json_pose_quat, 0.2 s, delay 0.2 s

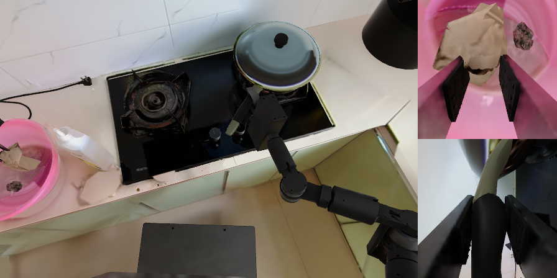R 572 -179 180, 94 31 -15, -19 9 -98, 24. L 376 581 135, -13 -5 -99, -93 36 10, 26. Camera 159 -76 832, 37 3 -93, 3 -100 -2
{"right": {"position": [0.572, -0.179, 0.180], "rotation": [0.554, -0.583, 0.486, -0.342], "gripper": 0.024}, "left": {"position": [0.376, 0.581, 0.135], "rotation": [0.066, 0.566, -0.821, -0.017], "gripper": 0.026}}

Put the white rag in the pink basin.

{"right": {"gripper": 0.000}, "left": {"position": [0.375, 0.586, 0.133], "rotation": [0.063, 0.572, -0.817, -0.017], "gripper": 0.000}}
